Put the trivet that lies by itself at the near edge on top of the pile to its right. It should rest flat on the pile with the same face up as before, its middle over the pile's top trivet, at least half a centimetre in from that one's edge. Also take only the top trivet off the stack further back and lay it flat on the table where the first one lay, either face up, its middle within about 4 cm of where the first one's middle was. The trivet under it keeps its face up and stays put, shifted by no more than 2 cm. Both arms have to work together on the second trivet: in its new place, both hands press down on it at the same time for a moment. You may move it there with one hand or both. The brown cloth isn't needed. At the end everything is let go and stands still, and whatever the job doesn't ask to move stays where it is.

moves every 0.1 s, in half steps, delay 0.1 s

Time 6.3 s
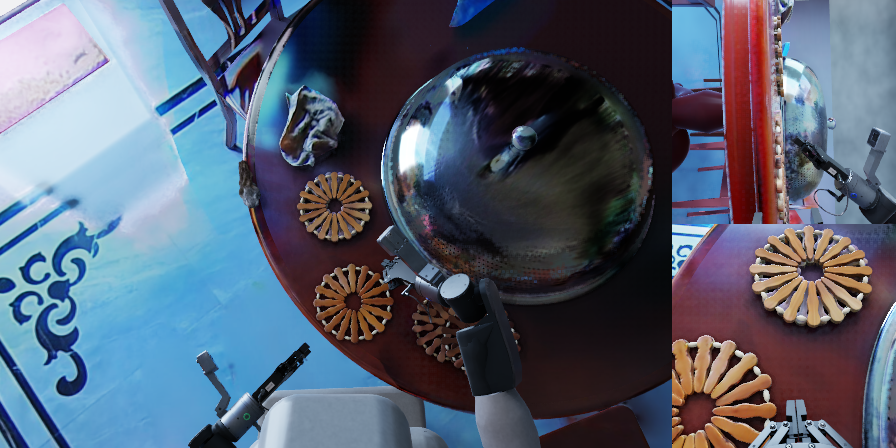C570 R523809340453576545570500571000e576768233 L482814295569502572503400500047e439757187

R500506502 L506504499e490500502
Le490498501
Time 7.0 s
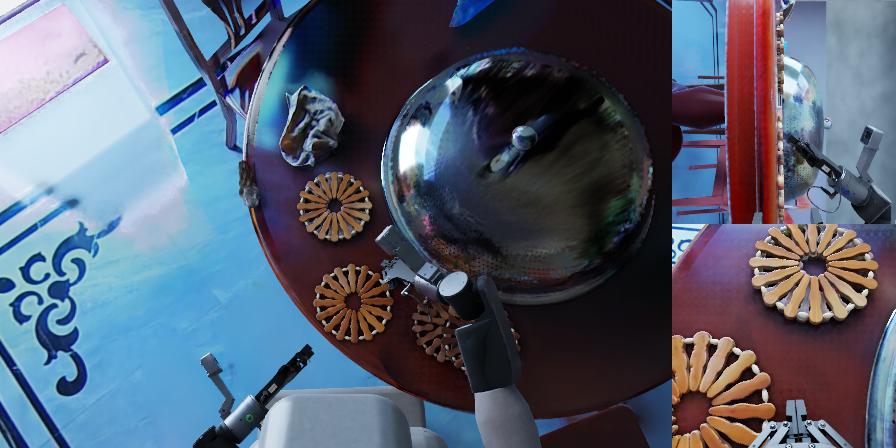C570 R523811341453577544569500572000e576768234 L483814295569500572500400500047e438758188

R492528494 L506500509500500500494
R489520488 L508500508500500500494
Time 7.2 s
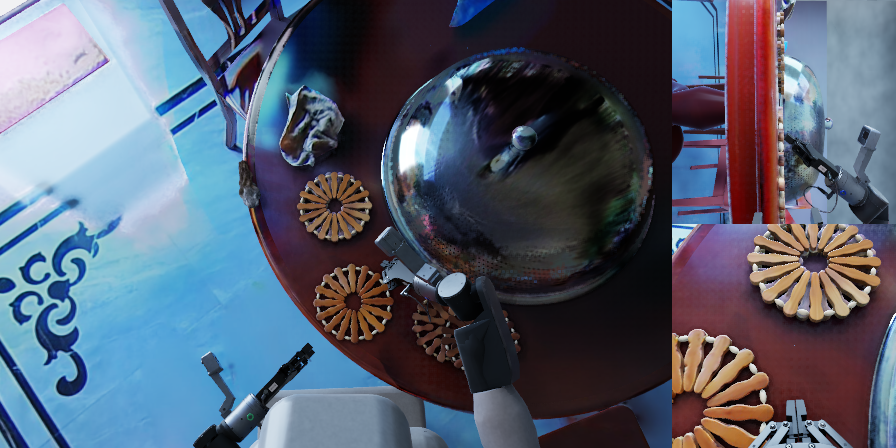C570 R523814341454577545569500572000e575768234 L483815296570500572500400500045e438758189

R483510484 L508500508500500500494
R478504477 L510500508e491502506
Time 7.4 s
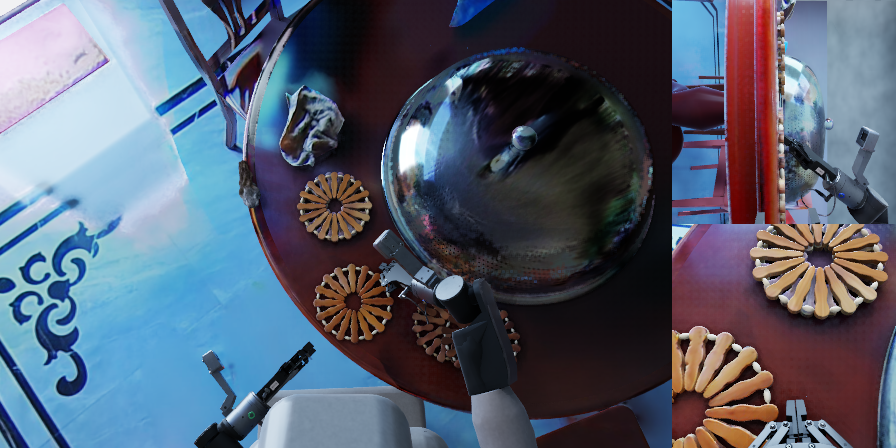C570 R522815340454577545569500572000e574768233 L484815296570500572500400500041e438758189

R475502475 L508500508e487502507
R475502473 L510500506
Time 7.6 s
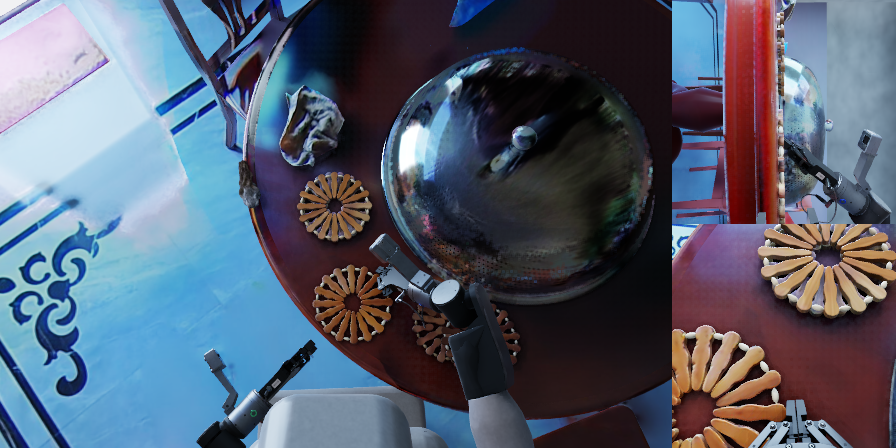C570 R520816338454577545569500572000e574769231 L485815297569500572500400500039e437758190

R475502473 L508500508500500500495
R475500473 L508500508500500500495
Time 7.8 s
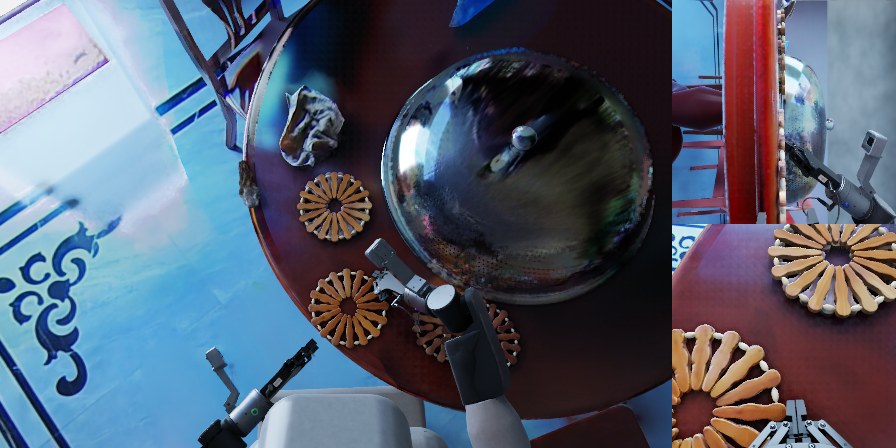C570 R518816336454577545569500572000e573769229 L486815298570500572500400500038e437759190

R475500475 L508500508500500500494
R475500475 L508500508
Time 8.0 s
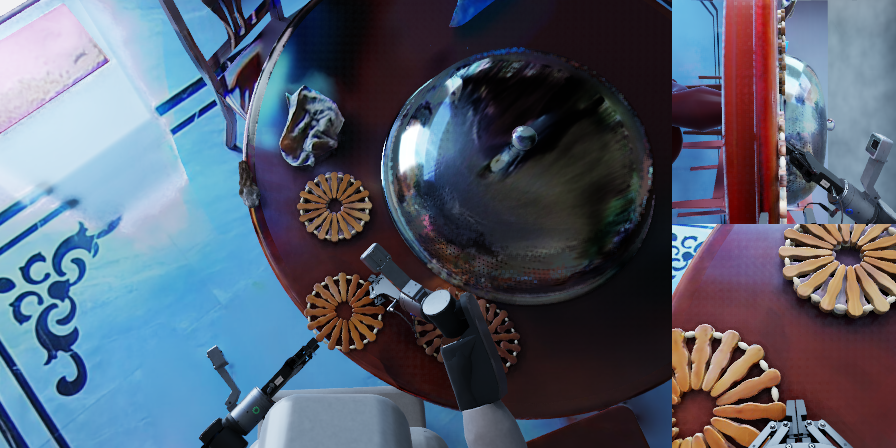C570 R516816333454577545569500572000e572769228 L486815299570500572501400500034e437759191

R481506480 L505500505
R486510485 L503500503e486500503
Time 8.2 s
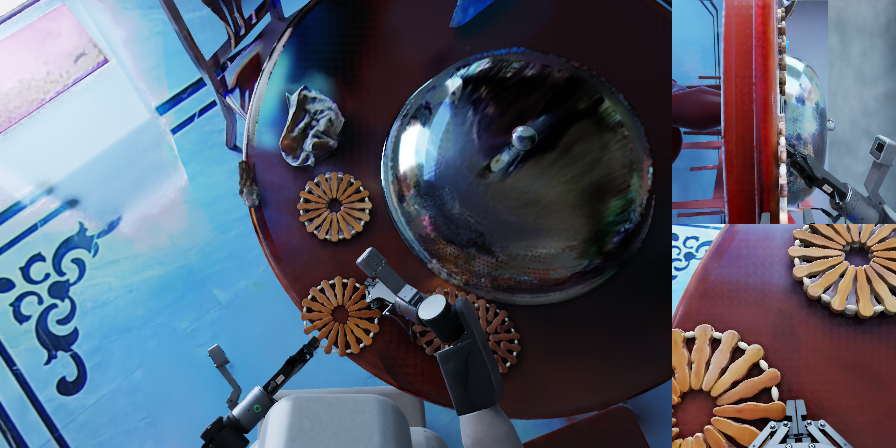C570 R514816331454577545569500572000e571769226 L487815299570500572501400500032e437759191

R492508492 Le486500503
R494508491
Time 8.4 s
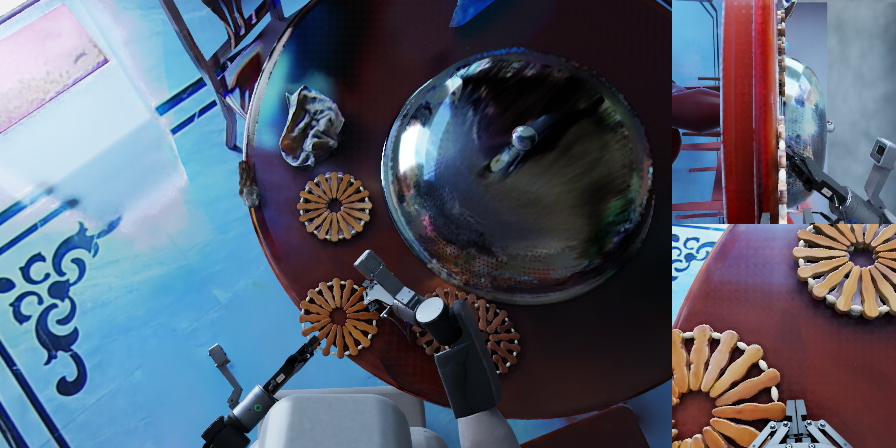C570 R513816331454576545569499572000e570769225 L487815300569500572500400500032e436759192

R496508493
R498506492
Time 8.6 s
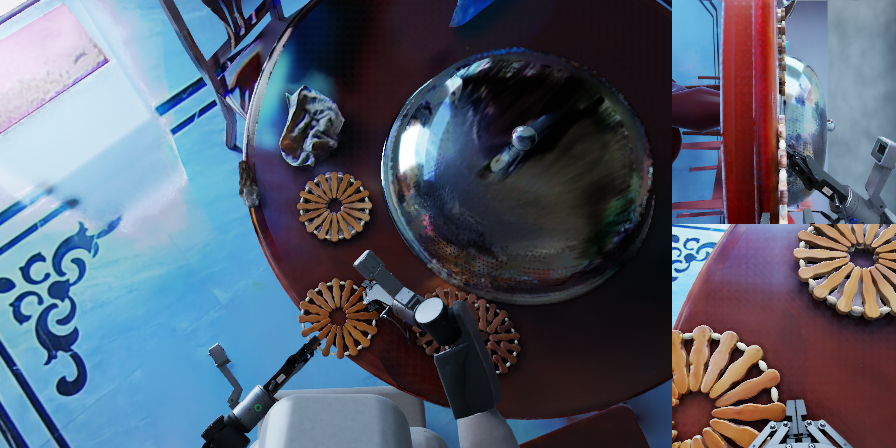C570 R513816331454576545569499572000e570769225 L487815300569500572500400500032e436759192

R498506492
R498508492
R498508492
R498508492
R498508492
R498506492
R498506492
R498506492
R498506492
R504486499 L500500500500500500468
R510466506 L500500500500500500468
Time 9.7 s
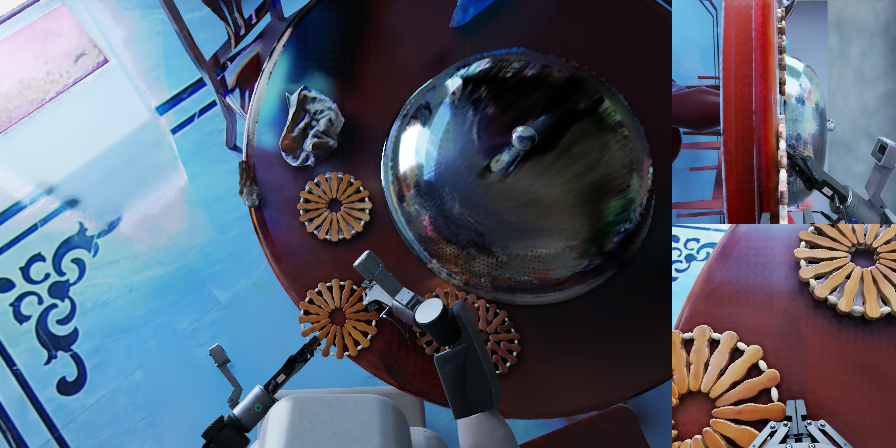C570 R512816330453577544569500572000e570769225 L487815300569500572500400500025e436759192

R511456534502506500500 L500500500500500500482
R508454558506510500500 L500500500500500500495
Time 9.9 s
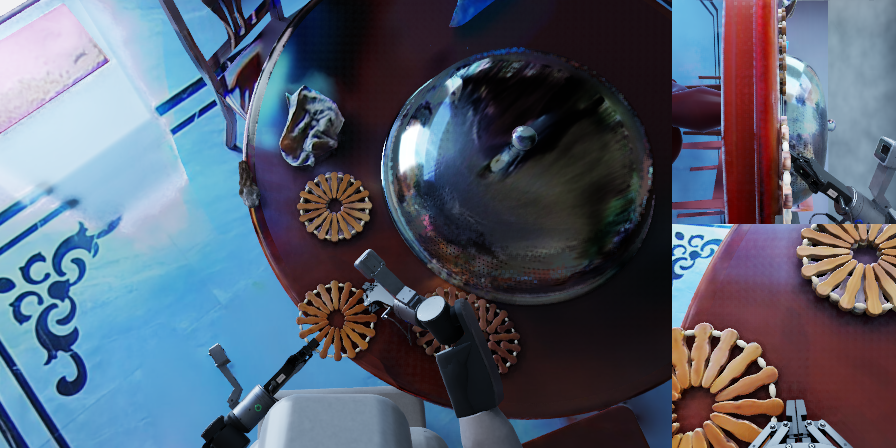C570 R513814330454578543570502572000e571769226 L487815300569501572500400500006e436759192

R509458578506514500500 L500500500500500500495
R513462592504518499500 L500500500500500500495
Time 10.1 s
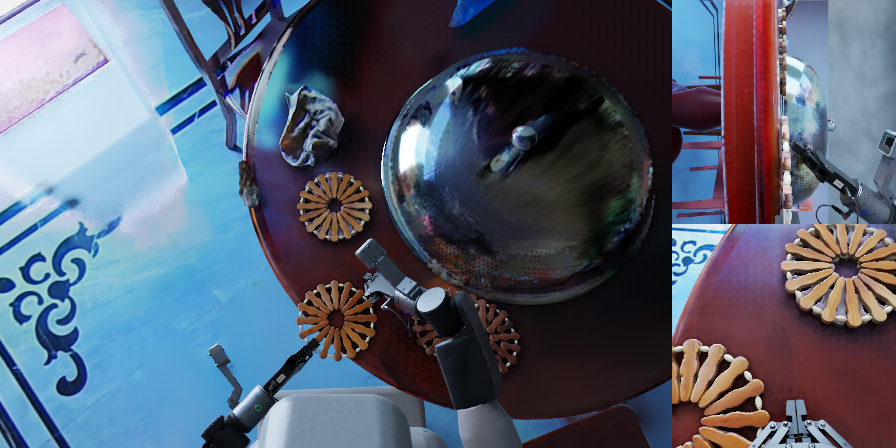C570 R514810335456577545572501569000e569769230 L487815300569501572501400500006e436759192

R514466597504520501500 L502480500
R515472599504520501500 L504462499
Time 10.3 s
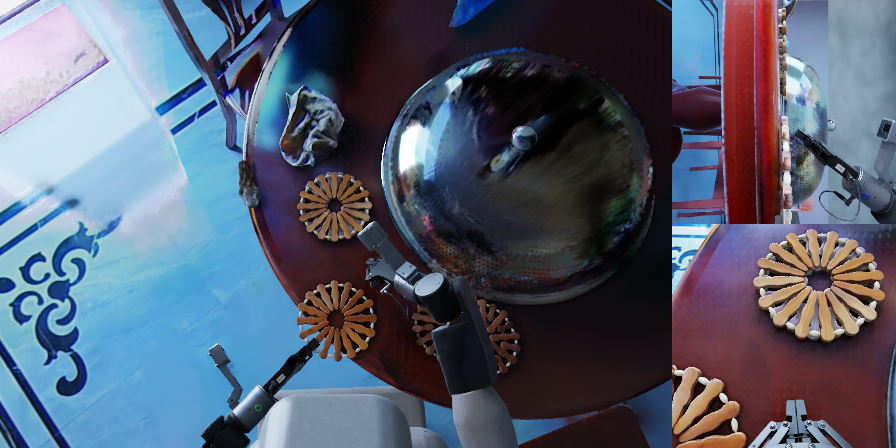C570 R515808344459578548577501564000e566770237 L487815300570501572501400501006e436759191

R516480597504520501500 L523456500500508500495
R514482597504518501500 L543460499500518502495e480498503
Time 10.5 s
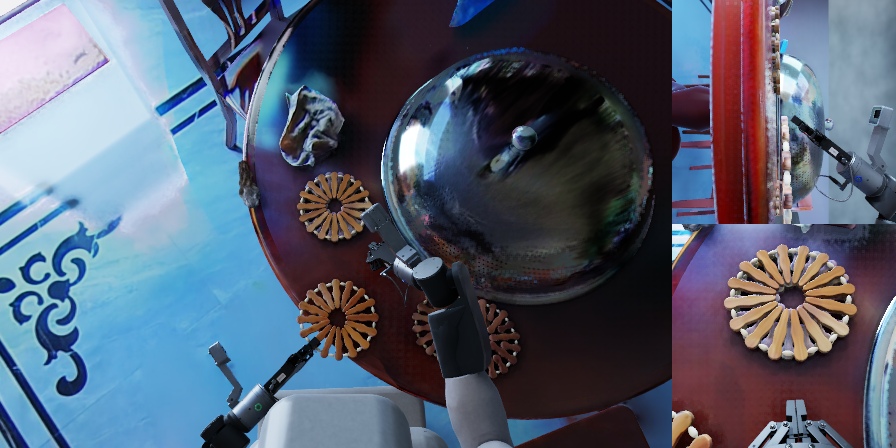C570 R517807353463578551581501558000e563769243 L488811300571502571501400501006e435758190

R512490588502516501500 L565462502501528504495e478506518
R512494581504516501500 L579464503500532506495
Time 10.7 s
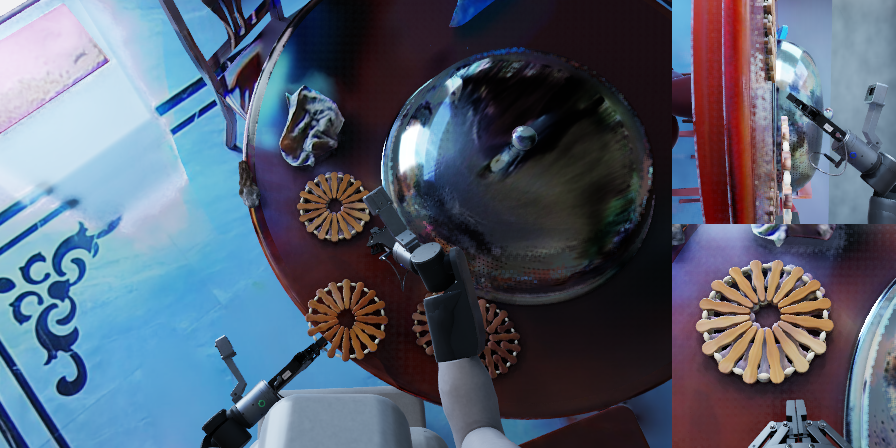C570 R518807361466578553585501553000e559769249 L494808299576503565503400502006e434758191

R507498562504512501500 L586466507500532506495
R503502545502508501500 L588468507501534506495
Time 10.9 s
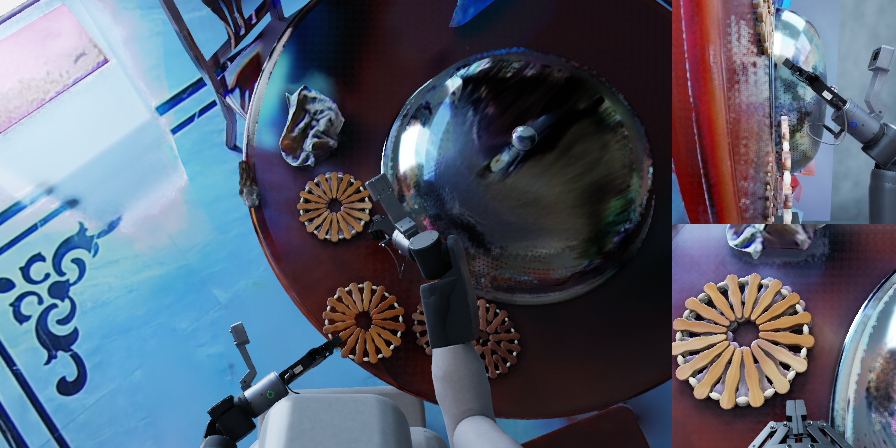C570 R520808368469577555587500549000e556767253 L502806299583506555506400503006e433760194

R502498526 L589472509501534506495
R501490514 L589476509501532504495
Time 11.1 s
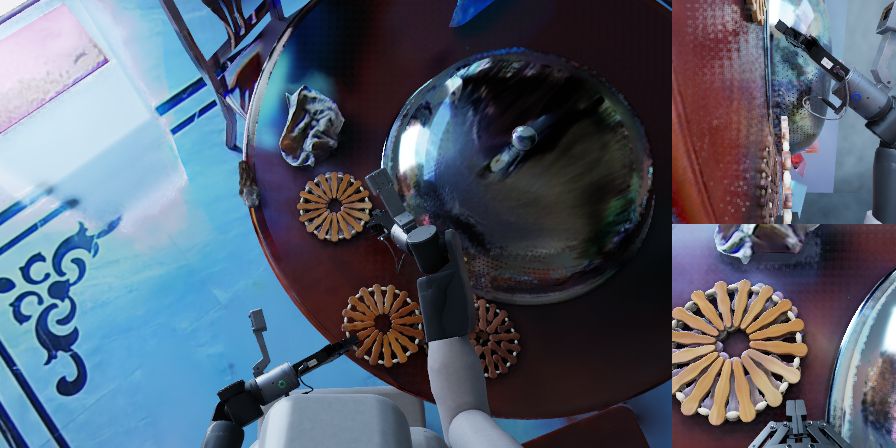C570 R520809371470577556588501547000e554767255 L511804299589509544509400503006e433762199

R502488510e518498508 L591480508501532504495
R502490510e520498507 L592484506500534506495
